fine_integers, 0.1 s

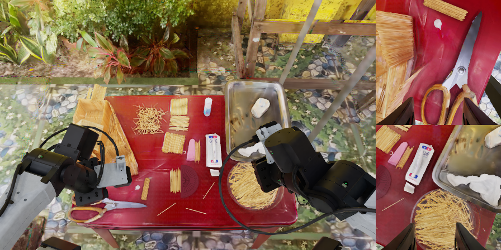R 216 -160 204, 55 23 -81, 41 -91 2, 36. L 183 234 114, 16 -16 -97, -96 -27 -11, 44. Camera -52 14 856, 49 0 -87, 0 -100 0
21582,-16004,20429,-28154,-6205,-9323,3573,18276,23441,11383,24478,-18830,3474,4351

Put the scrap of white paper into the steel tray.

21391,-9689,18839,-26296,-10967,-8418,3640,18910,29476,15275,26475,-15325,2435,4446
